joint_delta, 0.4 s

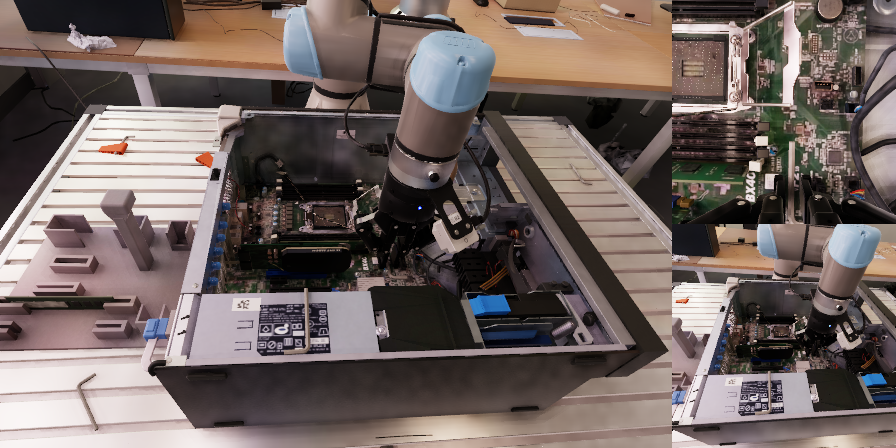R joints 79 -83 134 -141 -92 -12, 416 48 32, 0 -3 -100, -2 100 -3, 15. Camera 767 -94 484, -68 10 -73, 7 99 7

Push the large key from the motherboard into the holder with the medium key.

R500501498499500500485
